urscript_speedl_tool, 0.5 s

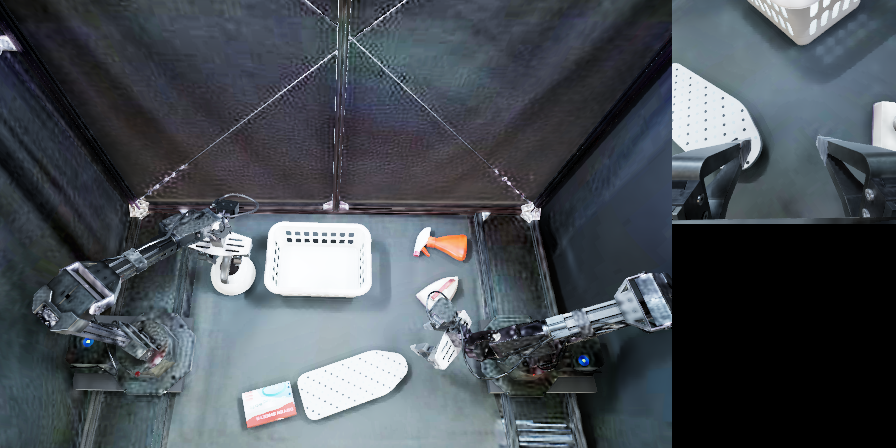R 234 1146 269, -61 75 25, 59 21 78, 62. L -263 1131 459, -1 100 -2, -99 -1 12, 50. Camera 1242, 2 89 45, 100 -2 0

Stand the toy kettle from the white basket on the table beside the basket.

speedl(in_tool([0.000, 0.000, 0.000, 0.00, 0.00, 0.00]), a=5) # right
rq_move(0) # right
speedl(in_tool([0.002, 0.001, -0.144, 0.01, 0.01, 0.00]), a=5) # left
rq_move(0) # left
